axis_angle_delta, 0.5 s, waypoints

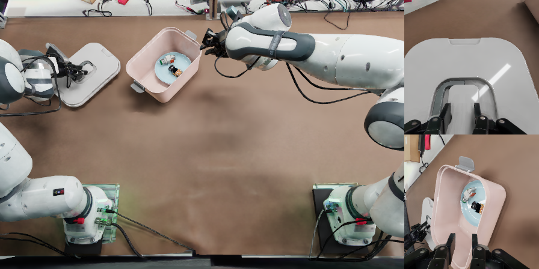R 571 40 254, 24 65 -72, -25 -68 -69, 24. L 618 636 55, 47 -42 -78, -68 -73 -2, 32. Camera -46 37 1051, 32 2 -95, 0 -100 -2

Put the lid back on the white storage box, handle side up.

right position: 0.0 0.0 0.0; gripper: 2.4
left position: -1.3 -7.9 14.3; rotation: 0.04 0.97 0.23 1.6; gripper: 2.0
